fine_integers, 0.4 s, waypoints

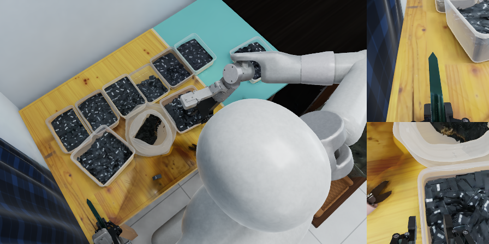R 348 -171 104, 16 47 -87, 98 -19 7, 31. L 266 299 44, 91 -5 -41, -5 -100 0, 15. Camera 16 159 1137, 31 -25 -92, -63 -78 0
34786,-17144,10414,-21435,-17961,-6359,3112,26554,29914,4365,26115,-712,16920,1478

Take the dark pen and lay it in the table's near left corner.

34456,-17495,10339,-21163,-18712,-6316,3176,26698,30041,1664,26103,-714,16932,2977
